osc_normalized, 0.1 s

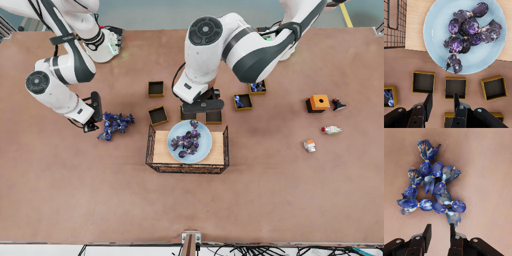R 501 -433 117, 0 0 -100, 96 28 -1, 31. L 492 41 284, -3 -4 -100, 9 -99 4, 36. Camera 825 29 934, -35 -2 -94, 0 100 -2

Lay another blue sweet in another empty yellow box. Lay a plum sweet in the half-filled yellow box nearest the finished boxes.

[0.000, 0.000, 0.000, 0.000, 0.000, 0.000, 0.32, 0.027, -0.032, -0.002, 0.000, 0.002, -0.014, 0.22]
